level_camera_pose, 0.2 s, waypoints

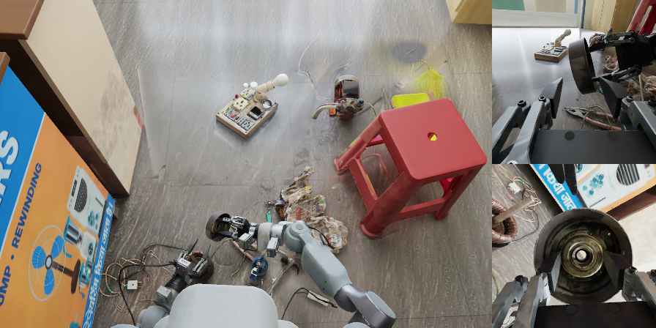R -81 1326 428, -95 24 22, -10 -85 51, 54. L -131 1303 354, 44 18 88, 90 -7 -44, 49. Camera 1560, 1 89 46, 100 -2 0
R480832357405524522490415551054 L467826339544518588590493456049

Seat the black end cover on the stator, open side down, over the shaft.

R480829360401512512494408539014 L470826339545515588589482458050
